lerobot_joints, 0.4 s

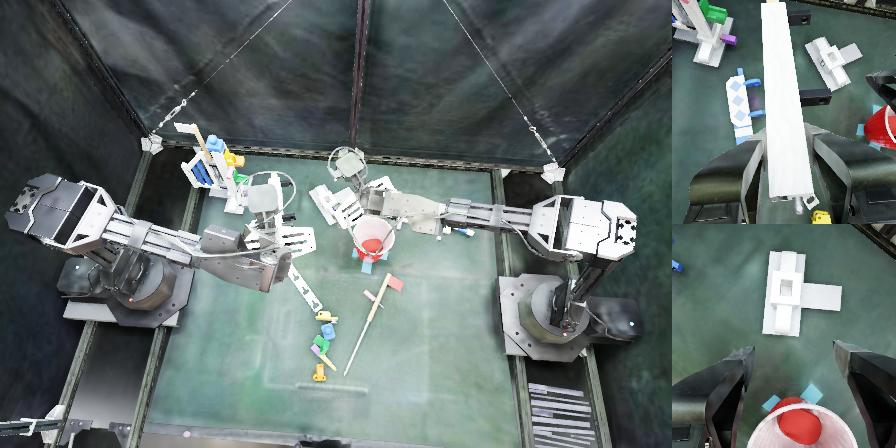R joints -17 13 7 -27 39 47, 215 8 140, 42 38 -82, 68 -73 1, 60. L joints -11 0 8 39 96 -115, 83 150 249, 65 10 -75, 22 -97 7, 25. Camera -229 14 984, 42 2 -91, 8 -100 1
{"right_j1.pos": -16.7, "right_j2.pos": 12.7, "right_j3.pos": 7.0, "right_j4.pos": -27.4, "right_j5.pos": 39.3, "right_j6.pos": 47.5, "right_grip.pos": 99, "left_j1.pos": -10.8, "left_j2.pos": 0.4, "left_j3.pos": 7.9, "left_j4.pos": 39.1, "left_j5.pos": 95.8, "left_j6.pos": -115.1, "left_grip.pos": 41}

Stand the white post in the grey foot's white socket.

{"right_j1.pos": -16.7, "right_j2.pos": 12.7, "right_j3.pos": 7.0, "right_j4.pos": -27.4, "right_j5.pos": 39.3, "right_j6.pos": 47.5, "right_grip.pos": 99, "left_j1.pos": 1.5, "left_j2.pos": -3.7, "left_j3.pos": 13.0, "left_j4.pos": 33.3, "left_j5.pos": 87.4, "left_j6.pos": -109.1, "left_grip.pos": 0}
